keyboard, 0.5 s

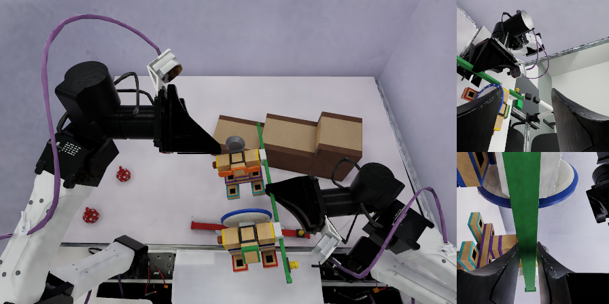R 81 538 216, -99 6 -8, -7 -100 5, 18. L -33 382 240, 100 4 1, 4 -88 -48, 58. Camera 836, -2 86 51, 100 2 0

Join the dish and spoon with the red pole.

R> d61 r14 s26 k11 e11 l3 x18 L> d31 f45 s6 i6 e7 j16 x1
